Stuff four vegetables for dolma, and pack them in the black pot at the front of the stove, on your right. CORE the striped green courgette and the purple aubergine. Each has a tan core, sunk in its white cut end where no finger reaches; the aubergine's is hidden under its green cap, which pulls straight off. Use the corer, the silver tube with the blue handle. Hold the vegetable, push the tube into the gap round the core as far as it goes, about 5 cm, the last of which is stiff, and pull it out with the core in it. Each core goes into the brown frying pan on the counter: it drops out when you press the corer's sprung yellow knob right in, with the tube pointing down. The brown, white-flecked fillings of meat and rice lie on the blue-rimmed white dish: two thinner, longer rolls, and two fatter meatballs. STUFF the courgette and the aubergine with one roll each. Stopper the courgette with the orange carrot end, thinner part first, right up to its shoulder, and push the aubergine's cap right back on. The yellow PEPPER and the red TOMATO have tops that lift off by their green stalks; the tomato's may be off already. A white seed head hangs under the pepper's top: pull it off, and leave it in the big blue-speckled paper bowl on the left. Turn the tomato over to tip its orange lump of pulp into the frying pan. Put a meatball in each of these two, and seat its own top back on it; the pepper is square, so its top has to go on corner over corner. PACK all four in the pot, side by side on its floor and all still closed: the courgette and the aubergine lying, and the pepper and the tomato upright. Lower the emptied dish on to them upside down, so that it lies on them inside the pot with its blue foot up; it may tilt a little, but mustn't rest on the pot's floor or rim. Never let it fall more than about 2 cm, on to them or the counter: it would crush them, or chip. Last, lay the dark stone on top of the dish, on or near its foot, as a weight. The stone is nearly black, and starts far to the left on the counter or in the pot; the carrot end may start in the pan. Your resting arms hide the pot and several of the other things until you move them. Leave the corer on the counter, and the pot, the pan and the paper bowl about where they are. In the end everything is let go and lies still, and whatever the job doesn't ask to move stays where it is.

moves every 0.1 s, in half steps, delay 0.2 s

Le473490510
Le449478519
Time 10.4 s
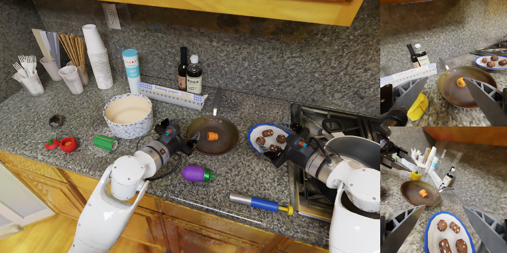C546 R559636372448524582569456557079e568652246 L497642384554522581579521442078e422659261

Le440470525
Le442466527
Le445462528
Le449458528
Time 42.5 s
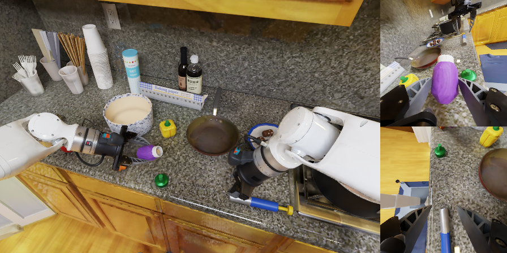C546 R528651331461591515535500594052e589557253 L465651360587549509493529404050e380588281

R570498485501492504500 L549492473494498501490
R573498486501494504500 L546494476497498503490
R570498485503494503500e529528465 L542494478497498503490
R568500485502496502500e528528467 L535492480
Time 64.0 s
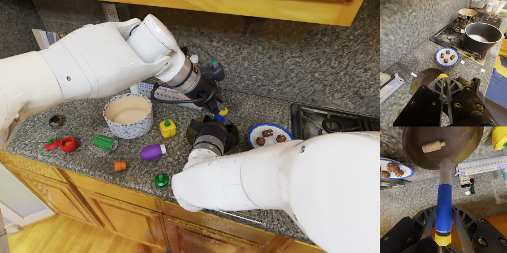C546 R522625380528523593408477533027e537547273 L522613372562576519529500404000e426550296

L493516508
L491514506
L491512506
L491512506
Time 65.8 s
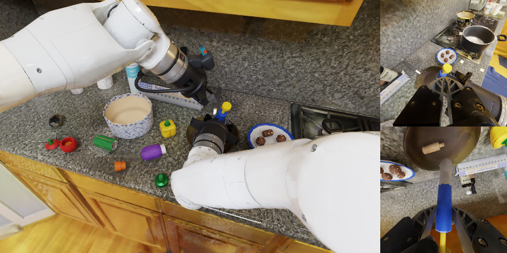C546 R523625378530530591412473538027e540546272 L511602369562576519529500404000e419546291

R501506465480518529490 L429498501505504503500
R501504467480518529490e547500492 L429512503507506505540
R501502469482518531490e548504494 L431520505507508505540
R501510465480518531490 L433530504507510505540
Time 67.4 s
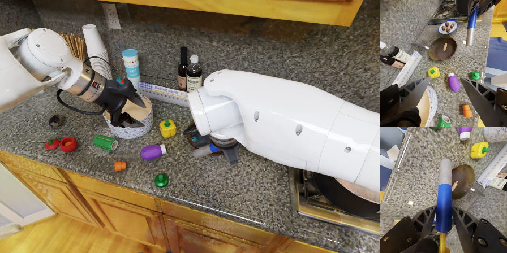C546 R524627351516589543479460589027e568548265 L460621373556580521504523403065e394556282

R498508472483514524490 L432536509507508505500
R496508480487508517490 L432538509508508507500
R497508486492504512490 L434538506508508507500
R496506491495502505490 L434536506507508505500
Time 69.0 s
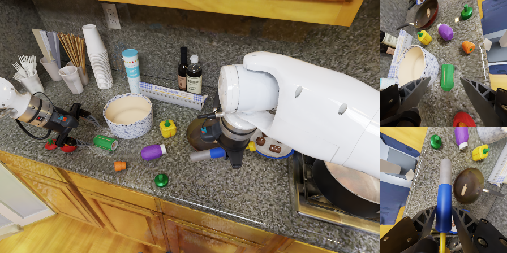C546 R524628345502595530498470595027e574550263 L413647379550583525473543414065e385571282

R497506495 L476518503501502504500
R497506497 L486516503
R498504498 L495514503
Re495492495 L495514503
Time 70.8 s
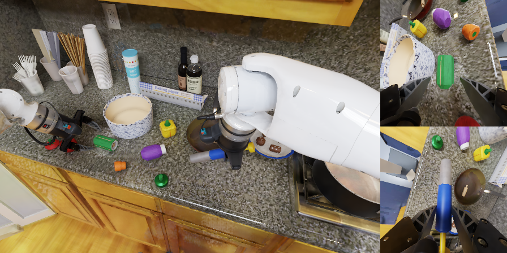C546 R524629344502596529498471596027e573549263 L412660384550583526470545416065e389576288

L510524506
L508518507
L501508504498500500460
L500502502500500500460
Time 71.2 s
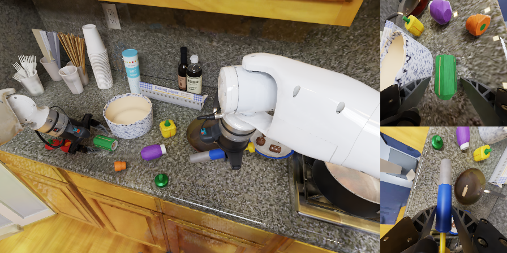C546 R524629344502596529498471596027e573549263 L414665386550583526469545416065e391578291

L498500502500500500460e495506497
L498500500500500500460
L498500500500498500460
L498500500500498500460
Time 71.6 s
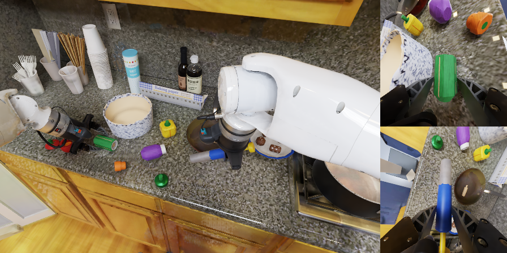C546 R524628344502596529498471596027e573549263 L415666386550583525469545416049e391579292

L500482500
L500466500
L509450486500498498490
L518444469497498497490
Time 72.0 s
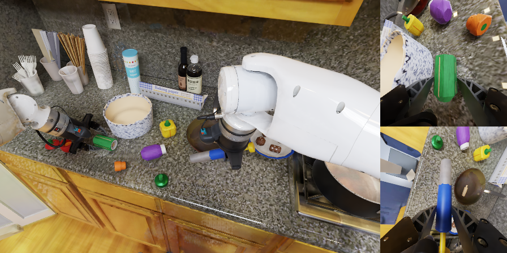C546 R524628344502596529498471596027e573549263 L414664386550583525469544416049e390578291

L515460476
L522472471497500495490
Re497490495 L526480451494498493490
Re496490493 L535478445494498493490
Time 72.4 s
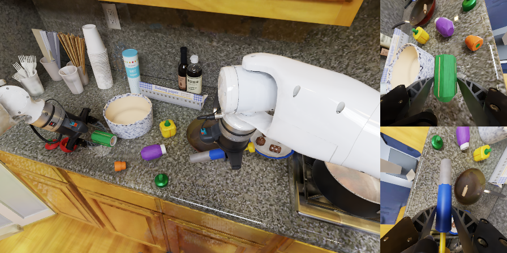C546 R524628344502596529498471596027e572549263 L418654380551582525472543415049e385574283

L541476446494500491490
L548478449494500491490
L549482451494498491490
L555486453494498489490
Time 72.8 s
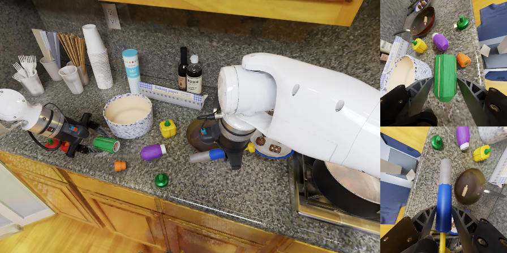C546 R524628344502596529498471596027e572548262 L425651369555580522476541412049e379575275

L558490457494498489490
L559494461492498490490
L562496464492498490490
L563498468492498490490
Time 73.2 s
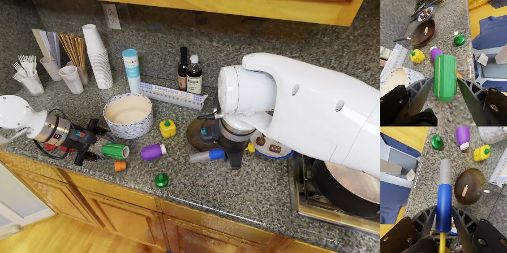C546 R524628344502596529498471596027e572548262 L435649362560577520480538410049e376578269

L563498468492498490490
L561500468492498490490
L562500466494498489490
L563500470494496489490
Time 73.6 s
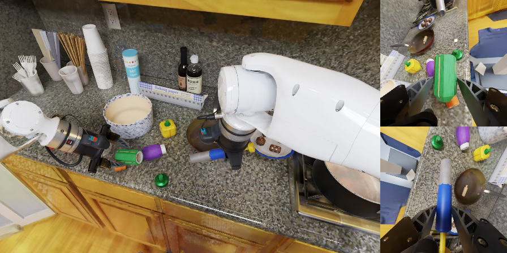C546 R524628344502596529498471596027e572548262 L448649355566574516485534407049e375580268

L565498471492498490490
L565500478492498492490
L562500484492498492490
L559502489492498492490
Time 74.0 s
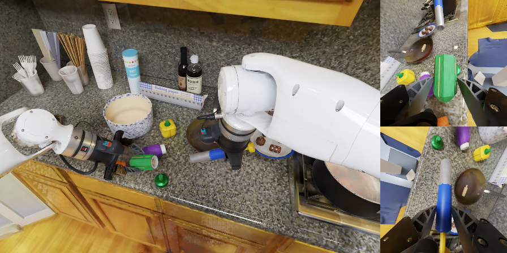C546 R524628344502596529498471596027e572548262 L463648349571569514491530405049e375580269

L554502494492498493490
L549502498494498493490
L542502503495500495490
Re497492495 L525502501
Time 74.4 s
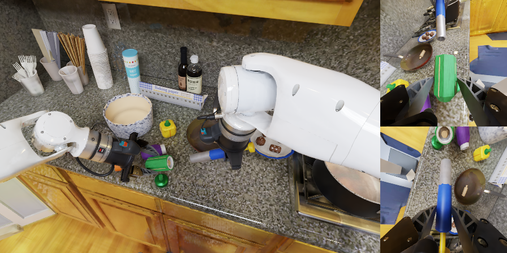C546 R524628344502596529498471596027e572548262 L474648348575565513494526403049e378576273

Re497492495 L518500506500498498490
L520498508499498496490
L521500504497500497490
L511500504
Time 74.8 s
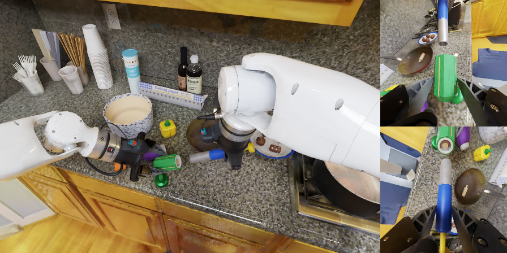C546 R524629344502596529498471596027e571547262 L479648349576564512495524403049e381574277

R502498502 L507500505
R504498501 L511498506500498498490
R507496503 L516496507
R506496501 L511498504498500498490
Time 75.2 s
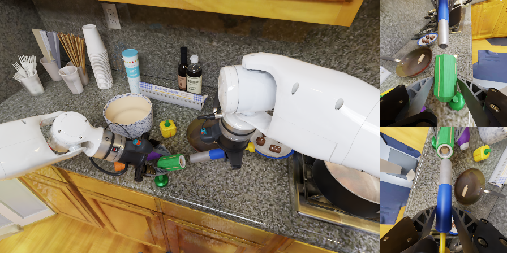C546 R524628344502596529498471596027e571547262 L481649349577563511495523403049e382573279

R507496503 L509498504
R509496504 L507500505500500498490
R507496505 L507498503
R504498501 L501498504
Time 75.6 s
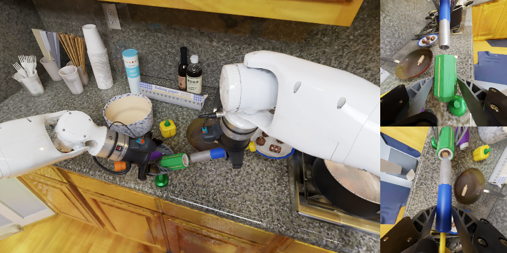C546 R524628345502596529498471596027e571547261 L484649349578562510496522402049e384572280

L501498504
hold
hold
L501496504
L501496504
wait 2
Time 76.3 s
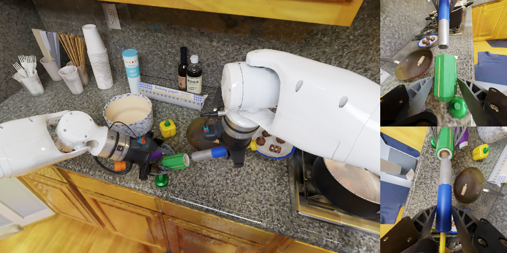C546 R525627345502596529498471596027e571547261 L484649350578562510496522402049e384572281

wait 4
R490510500
R479518498500500502490
R463526498
R455530500
R449530503
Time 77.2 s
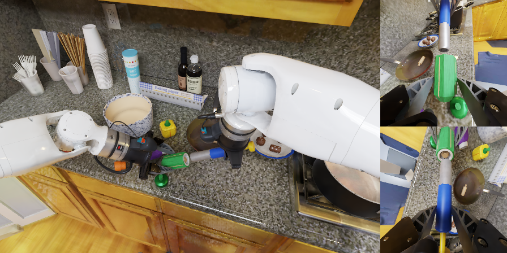C546 R523629345502595530499470595027e571547263 L484648350578562511496522403049e384572281

R450528505
R456524505
R462520504
R468518505
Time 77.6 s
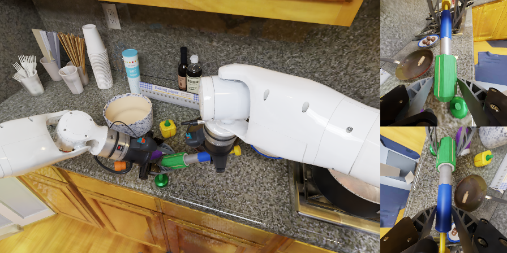C546 R513635346502595530498470595027e566549268 L484648350578562511496522402049e384572281

R472516504
R476512503
R480510502
R485508499e488494501
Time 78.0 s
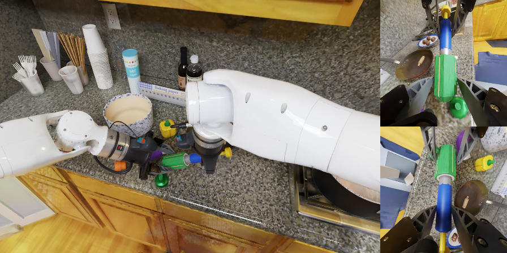C546 R509637347502595530498470595027e563551270 L484648350578562511496522402049e384572281

R492504500e493492497
R506496499
R518492496
R533484493
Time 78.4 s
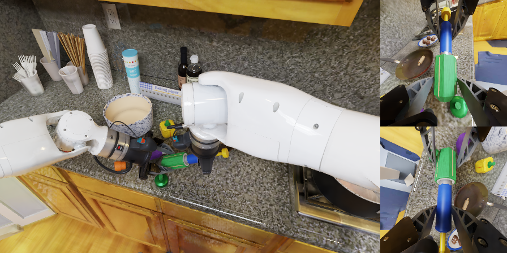C546 R508638347501596530498470596027e562550270 L484648350578562511496522402049e384572281

R541480493
R545476492
R545476492
R528486496
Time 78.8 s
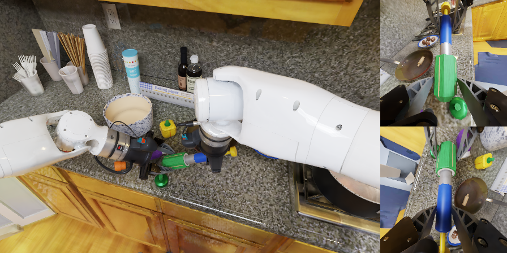C546 R514635346501596529498471596027e565549267 L485648350578561510496522402049e384572281

R524488497
R525488494
R522488497
R518490498
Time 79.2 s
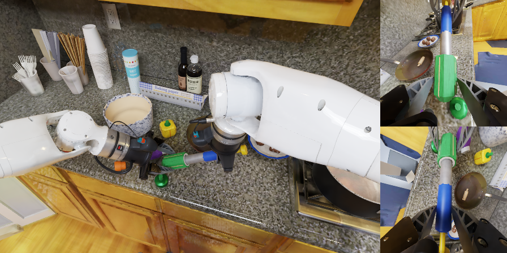C546 R520631345501596529498471596027e569547263 L485648350578561510496522403049e384572281

R516492499
R516492499
R510494500
R510494500
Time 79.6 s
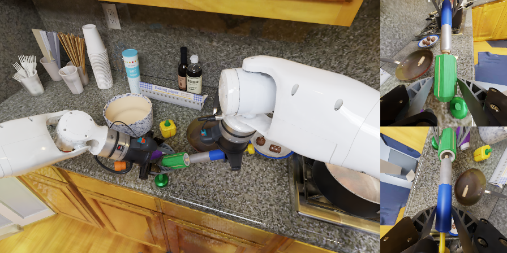C546 R524629344501596529498471596027e571546261 L485648350578562511496522403049e384572281

R512494499
R512494499
R510496498
R508496498
